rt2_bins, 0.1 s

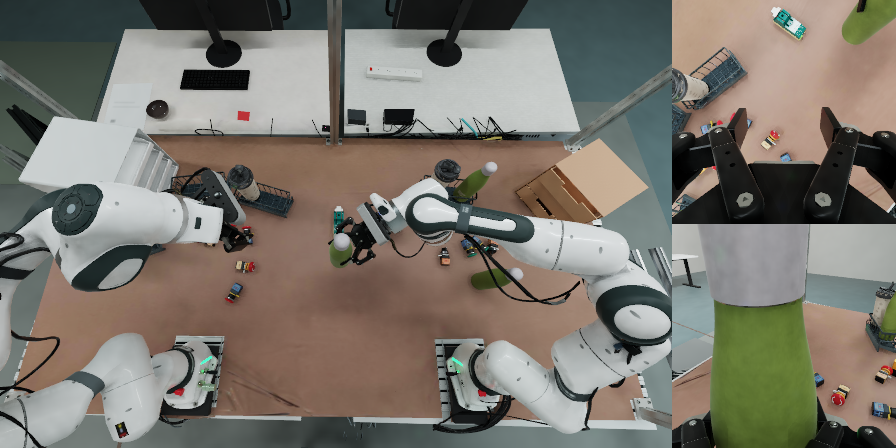R 348 -14 351, -46 80 -38, 87 49 0, 70. L 383 224 516, 22 -28 -93, -82 -58 -2, 67. Camera 181 -8 1168, 30 -1 -95, 0 -100 1

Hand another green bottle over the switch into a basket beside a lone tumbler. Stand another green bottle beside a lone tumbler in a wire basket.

0 128 128 128 128 128 128 167 122 103 132 124 126 124 58
